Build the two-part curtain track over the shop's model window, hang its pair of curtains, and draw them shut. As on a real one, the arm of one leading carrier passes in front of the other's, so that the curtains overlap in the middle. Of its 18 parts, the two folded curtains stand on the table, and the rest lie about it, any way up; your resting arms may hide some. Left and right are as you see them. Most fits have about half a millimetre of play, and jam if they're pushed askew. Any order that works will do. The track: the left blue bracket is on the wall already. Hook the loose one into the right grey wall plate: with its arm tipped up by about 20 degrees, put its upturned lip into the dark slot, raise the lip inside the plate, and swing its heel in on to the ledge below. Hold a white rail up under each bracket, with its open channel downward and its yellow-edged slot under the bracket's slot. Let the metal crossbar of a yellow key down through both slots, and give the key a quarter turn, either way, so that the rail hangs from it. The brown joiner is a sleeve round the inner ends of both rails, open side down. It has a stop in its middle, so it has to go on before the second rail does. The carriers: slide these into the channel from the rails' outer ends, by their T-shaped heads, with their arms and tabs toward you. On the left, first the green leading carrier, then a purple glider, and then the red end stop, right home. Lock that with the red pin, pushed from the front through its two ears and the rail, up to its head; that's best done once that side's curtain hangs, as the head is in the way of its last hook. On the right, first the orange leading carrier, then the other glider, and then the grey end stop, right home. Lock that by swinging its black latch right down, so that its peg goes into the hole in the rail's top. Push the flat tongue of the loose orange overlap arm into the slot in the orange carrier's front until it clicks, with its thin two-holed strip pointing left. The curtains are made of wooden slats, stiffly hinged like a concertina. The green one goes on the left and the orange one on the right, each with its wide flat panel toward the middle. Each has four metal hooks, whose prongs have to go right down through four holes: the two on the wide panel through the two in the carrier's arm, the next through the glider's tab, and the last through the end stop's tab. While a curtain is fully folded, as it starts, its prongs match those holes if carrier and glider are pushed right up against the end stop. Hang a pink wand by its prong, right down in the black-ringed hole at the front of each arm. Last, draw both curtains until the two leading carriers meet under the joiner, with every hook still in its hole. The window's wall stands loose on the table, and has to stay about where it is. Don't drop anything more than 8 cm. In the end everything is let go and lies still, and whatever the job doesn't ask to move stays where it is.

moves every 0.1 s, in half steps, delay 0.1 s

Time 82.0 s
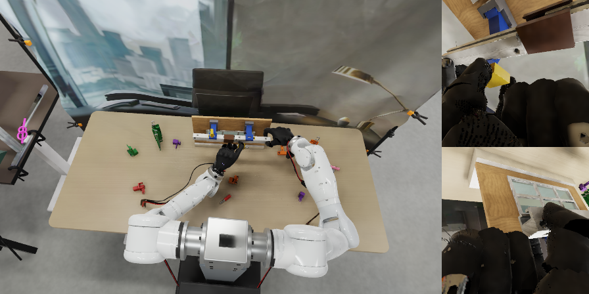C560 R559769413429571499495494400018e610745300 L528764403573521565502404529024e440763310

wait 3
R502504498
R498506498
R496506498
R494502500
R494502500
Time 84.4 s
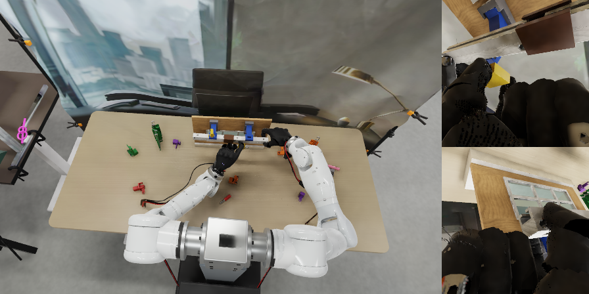C560 R556770413429571499495494400018e609746300 L528764403573521565502404529024e440763310

R492494500
R492492500500500496490
R494494500
R494494500
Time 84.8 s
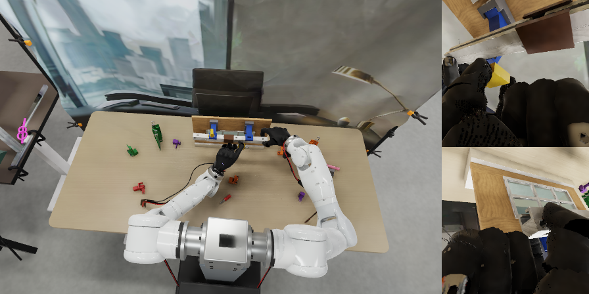C560 R555769413431572499495494400017e609745301 L528764403573521565502404529024e440763310

hold
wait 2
L504494504503500514490
L506490508508500528490
L511474511515502541490
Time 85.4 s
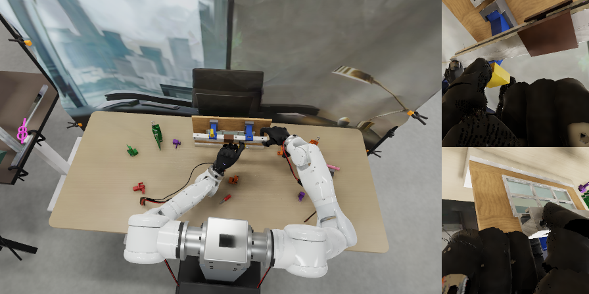C560 R555768414431572499495494400017e609745301 L529764404570527566511404527024e436761312

L515468515517502551490
L517460515519502553490
L519460515519502551490
L521460515519502551490
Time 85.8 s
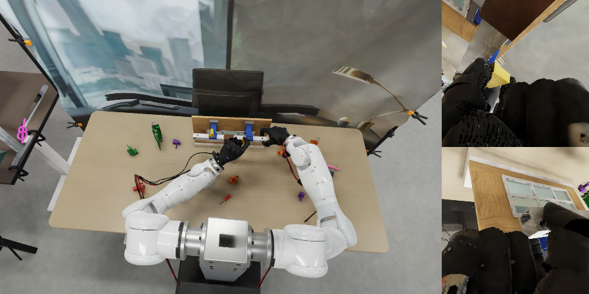C560 R555768414431572499495494400017e609745301 L532760407559542569543411518024e428755319

L521458515519502553490
L519460513517502553490
L517460513517502553490
L517466513519502553490
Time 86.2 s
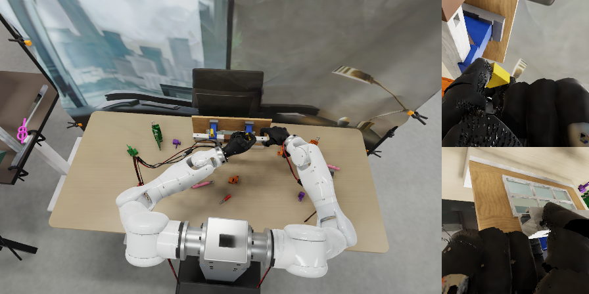C560 R555768414431572499495494400017e609745301 L536753411538554575577437507024e424746329

L517468513519502553490
L515478511519502553490
L514482507519502553490
L510492503517502547490
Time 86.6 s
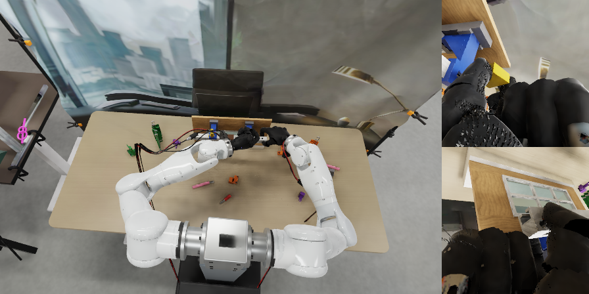C560 R555768414431572499495494400017e609745301 L538751413516555582596472501024e426737339

L510494501515502541490
L504500502510502531490
L504498500507502520490
L500502500505500510490
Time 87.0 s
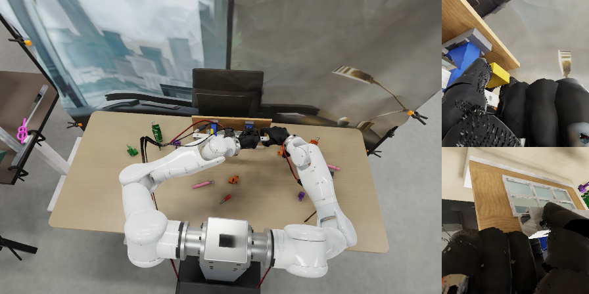C560 R555768414431572499495494400017e609745301 L539750413505552586600492498024e428732344

hold
hold
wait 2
L500504500
L502508500
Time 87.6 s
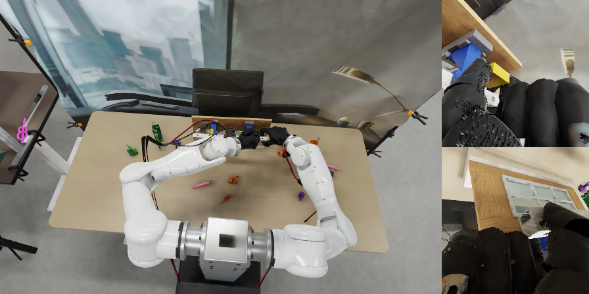C560 R555768414431572499495494400017e609745301 L539751414504550586600495498024e429731344

L502508500
L500506500
hold
hold
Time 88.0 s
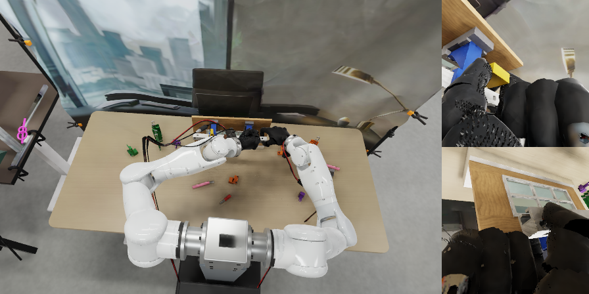C560 R555768414431572499495494400017e609745301 L539751413504550586600495498024e429732344

L498504500
L498508500
L498510500
L498510502
L500508502
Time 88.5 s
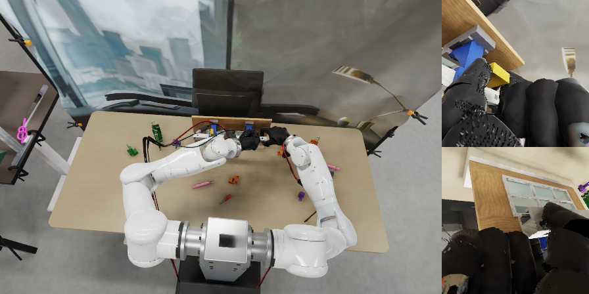C560 R555768414431572499495494400017e609745301 L539753413504550586600495498024e429732344

L500510500
L500510500
L498514500
L498518498
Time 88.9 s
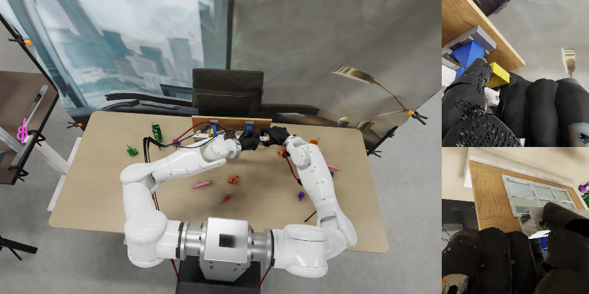C560 R555768414431572499495494400017e609745301 L540753414504550587600495498024e429732344

L498520498
L500500500500500500490
hold
hold
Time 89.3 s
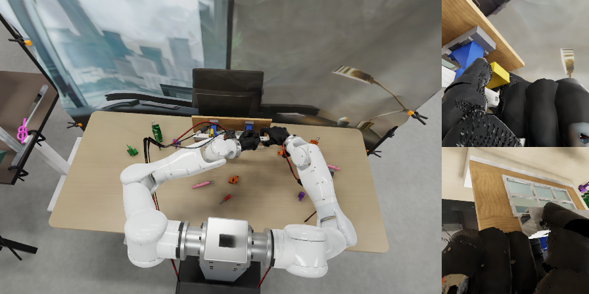C560 R555768414431572499495494400017e609745301 L540753414505549587600494498023e429732344

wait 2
L500494500
L500488500
L500490500
L502494500
hold
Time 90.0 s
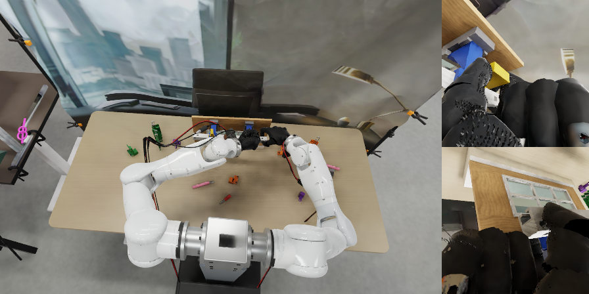C560 R555768414431572499495494400017e609745301 L540752414504549587600495498023e429732344

hold
L498496498502496500490
L496496496504494502490
L500500494
hold
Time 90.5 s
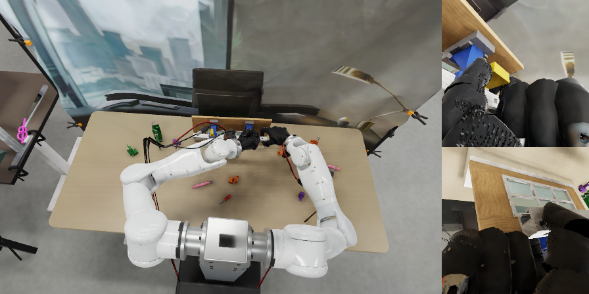C560 R555768414431572499495494400017e609745301 L539752414502548588600495501023e429732344

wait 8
L500502500
L500506500
L500508500
L500510500
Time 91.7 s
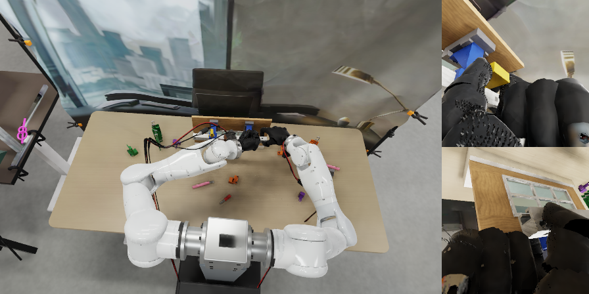C560 R555768414431572499495494400017e609745301 L539752413502548588600495500023e429733344

L500510502
L498512500
L498514500
L498516500
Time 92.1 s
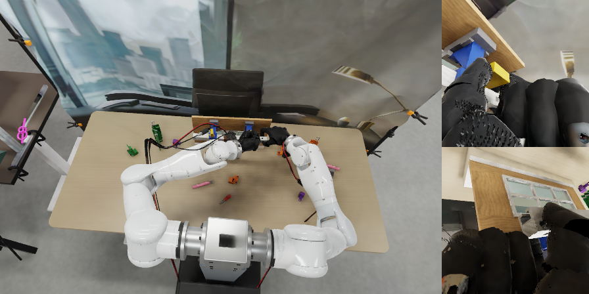C560 R555768414431572499495494400017e609745301 L539753413502547588600495501023e429733343

L498518498
L500516498
L500516498
L498518498
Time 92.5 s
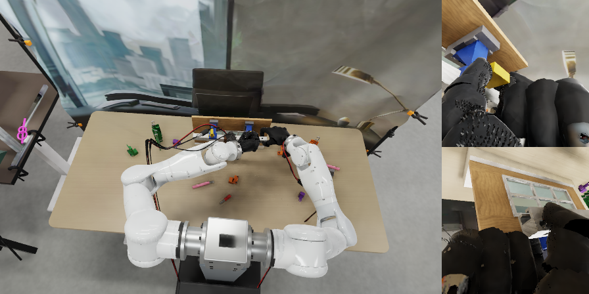C560 R555768414431572499495494400017e609745301 L539755413502547588600495501023e429734343

L498512498
L498508498
L500508500
L500508500
L498506498
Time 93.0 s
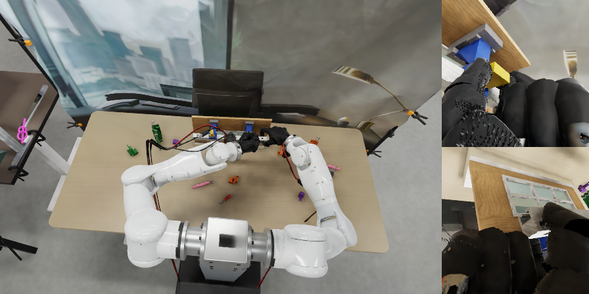C560 R555768414431572499495494400017e609745301 L539756413502547588600495501023e429734343

hold
hold
L500504500498508500490
L500504500498516500490
L498502500500520500490
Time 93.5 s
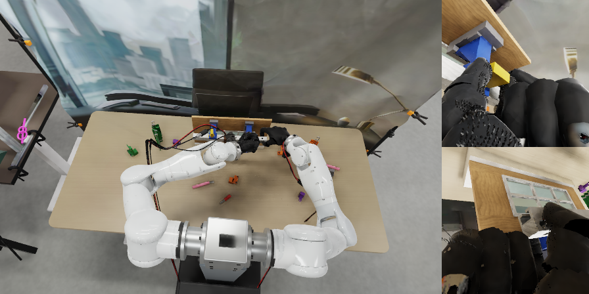C560 R554768414431572499495494400017e609745301 L539757413505548588600495497023e428733343

L496502500502522502490
L496502500500526502490
L498502502500528500490
L496502502500532500490
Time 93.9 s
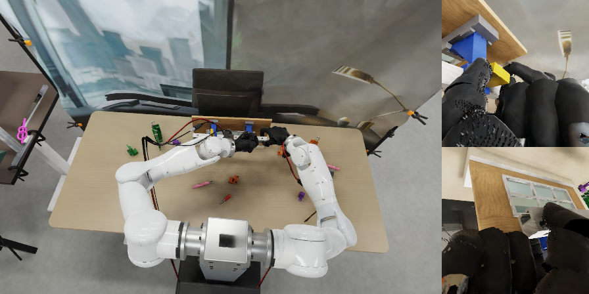C560 R555768414431572499495494400017e609745301 L539757413521548585598495479023e425729344

L496502502500536502490
L496502504502536502490
L496502504502536502490
L496502504500536502490
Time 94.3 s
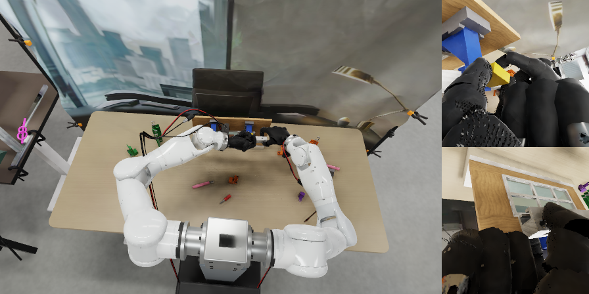C560 R554768414431572499495494400017e609745301 L539757413542547577589494455023e426725347

L498502504500536502490
L498504504500538502490
L498504504500538502490
L498504504500536502490
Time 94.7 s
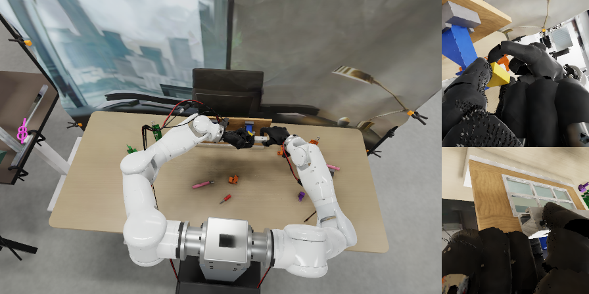C560 R554768414431572499495494400017e609745301 L539757413562548563573494432023e433721351

L498504504502536502490
L498504504502522502490
L498504504500506502490
hold
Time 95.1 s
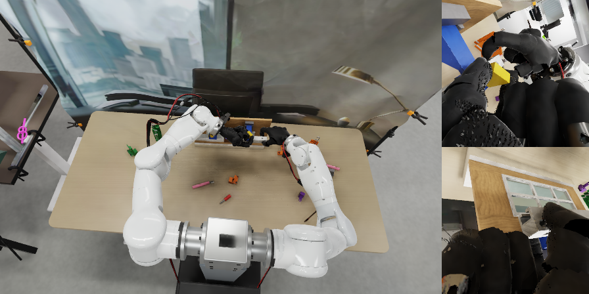C560 R554768414431572499495494400017e609745301 L539757413573547549558495419023e443719354

hold
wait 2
R500500500500500500517 L498502502500500502518
R500500500500500500517 L498502502500500502518
R500500500500500500513 L498502502500500500515
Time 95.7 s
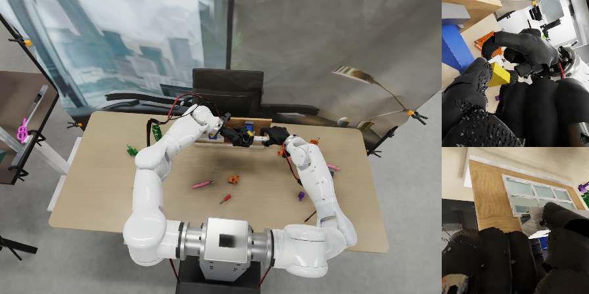C560 R554768414431572499495494400022e609745301 L538757413573548549558495419028e444719354

hold
L502496500
L502496500
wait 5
R512488501 L485488489
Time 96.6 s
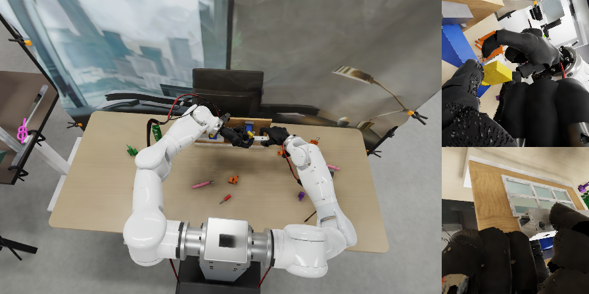C560 R554768413431572499495494400027e609745301 L538757413573548549558495419035e441719354

R522476501 L471476478
R546462501 L464476476496482500500
R562454500 L470478476492466500500
R584472499 L482486471490458503500
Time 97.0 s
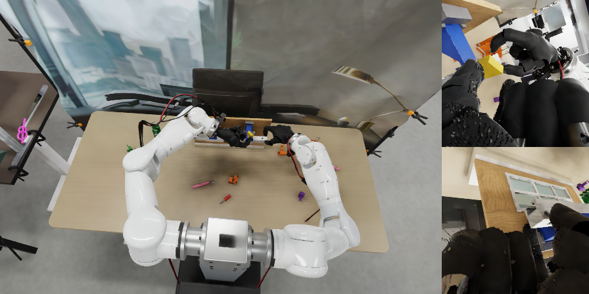C560 R562762413430572498496493400027e612742300 L533753410565549557569493428035e430719350

R596496498 L494488474490454503500
R594514494 L507490476490452501500
R582516495 L511494479488452501500
R558512494 L519496481488452501495
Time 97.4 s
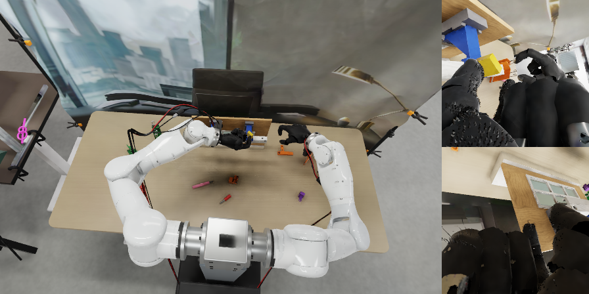C560 R577762412431572499496494400027e616739298 L532751408543554572589490455035e419721345

R542506497 L523496485488452501495
R520502499 L527498486488452501500e528530502
R510500501 L531500488488452501500e547536507
L532502492490452501495
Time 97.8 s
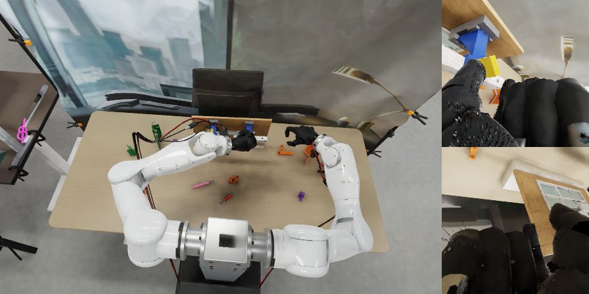C560 R584764411431572499495494400027e617737297 L536750408509562578599488498033e424729343

L532504494490452501495
L526508496488452501500
L524508501488452499500
L516510503488456499500
